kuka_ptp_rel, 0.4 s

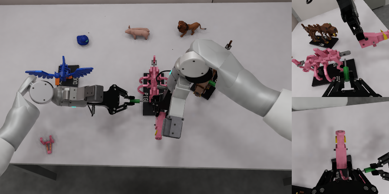R joints 81 29 -87 -83 1 -33 79, 426 -54 123, -15 23 -96, 15 97 20, 22. L joints -50 42 64 -63 -39 -19 -60, 481 38 96, 5 -93 -36, -96 5 -26, 11. Camera 156 -5 848, 41 0 -91, -3 -100 -1

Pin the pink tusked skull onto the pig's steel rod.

R: PTP_REL {A1 7.55, A2 -9.74, A3 -9.54, A4 2.53, A5 -3.47, A6 4.07, A7 0.28}
R: GRIP(0.0)
L: GRIP(0.0)
